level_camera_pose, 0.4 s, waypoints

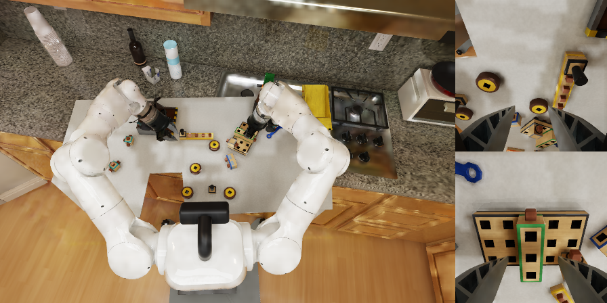R 114 976 645, -22 97 12, -47 0 -88, 56. L -196 940 593, 50 87 -1, -4 3 100, 36. Camera 1085, 2 88 48, 100 -2 0
R529744411478597512453500412056 L451735398550587499496503600036

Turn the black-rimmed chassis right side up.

R525755414477597513454501411057 L451735398550587499496503600037
